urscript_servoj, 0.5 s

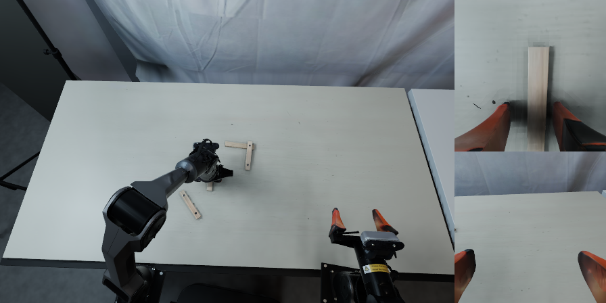R joints -1 2 -2 1 24 3, 174 -301 176, 95 -2 -30, -4 -100 -6, 99. L joints -24 116 -68 3 42 -33, 327 111 13, 11 2 -99, -2 -100 -2, 37. Camera 41 36 872, 41 1 -91, 2 -100 -1
servoj([-0.0161, 0.0263, -0.0283, 0.0258, 0.4122, 0.0570]) # right
rq_move(1) # right
servoj([-0.4166, 2.0301, -1.1826, 0.0567, 0.7353, -0.5781]) # left
rq_move(160) # left

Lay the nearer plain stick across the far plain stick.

servoj([-0.4150, 2.0338, -1.1868, 0.0521, 0.7142, -0.5683]) # left
rq_move(156) # left
